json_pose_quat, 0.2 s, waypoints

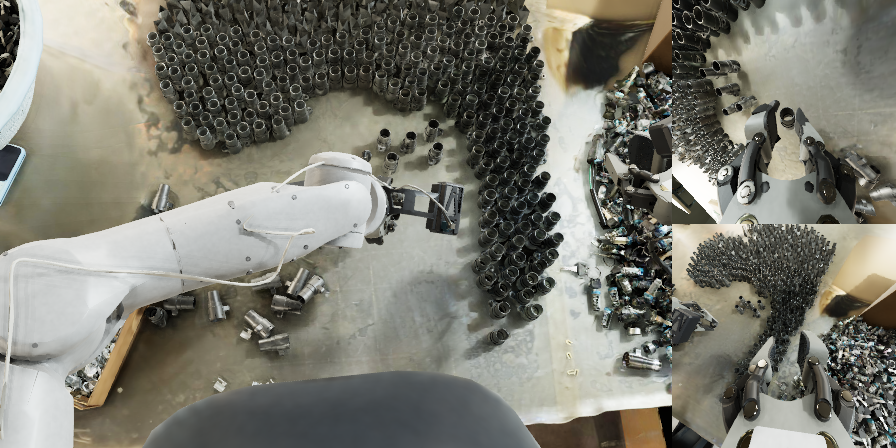R 472 -390 245, 80 34 -50, 40 -92 0, 31. L 468 -111 77, 23 -37 -90, -93 19 -32, 19. Camera 181 -8 935, 31 -2 -95, -6 -100 0
{"right": {"position": [0.472, -0.390, 0.245], "rotation": [0.103, -0.847, -0.174, -0.491], "gripper": 0.031}, "left": {"position": [0.468, -0.111, 0.077], "rotation": [0.022, 0.597, -0.771, 0.221], "gripper": 0.019}}

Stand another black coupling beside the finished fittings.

{"right": {"position": [0.472, -0.390, 0.244]}, "left": {"position": [0.480, -0.126, 0.074], "rotation": [0.067, 0.626, -0.728, 0.271], "gripper": 0.000}}
